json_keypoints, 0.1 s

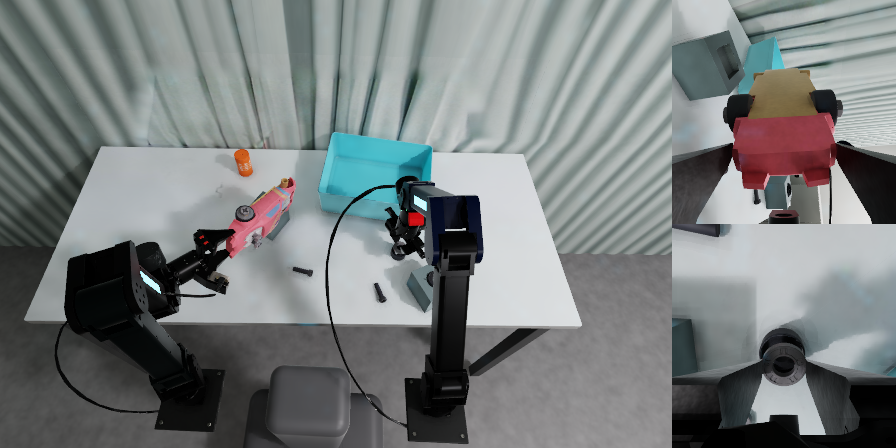R 413 -214 45, 0 0 -100, 86 51 1, 37. L 318 221 192, 70 -69 -17, -1 -24 97, 91. Camera -142 -32 1003, 54 0 -84, 4 -100 2
{"right": {"points": [412.1, -214.6, 165.1, 388.2, -228.6, 45.0, 437.2, -199.9, 45.3]}, "left": {"points": [233.4, 304.1, 211.5, 317.3, 207.8, 245.4, 318.3, 234.8, 137.6]}}

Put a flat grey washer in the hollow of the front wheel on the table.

{"right": {"points": [411.9, -214.6, 156.8, 403.1, -219.3, 36.8, 420.4, -209.3, 36.8]}, "left": {"points": [233.2, 304.0, 211.4, 317.4, 212.3, 226.8, 318.1, 229.9, 156.3]}}
